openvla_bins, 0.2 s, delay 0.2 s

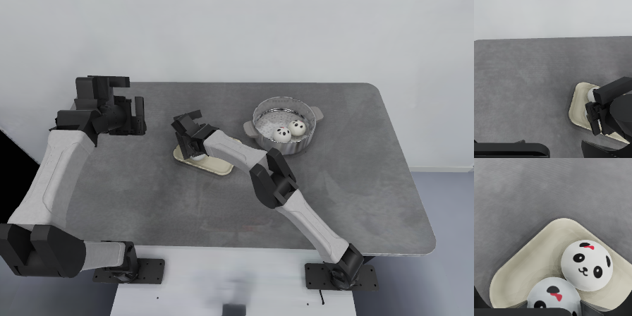R -150 -22 1038, -22 -9 97, 93 -31 19, 59. L -306 -86 802, 5 -25 97, 100 4 -4, 74. Camera 866, -2 -57 -82

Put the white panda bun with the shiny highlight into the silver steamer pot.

127 120 117 132 124 131 184 128 128 128 128 128 128 255
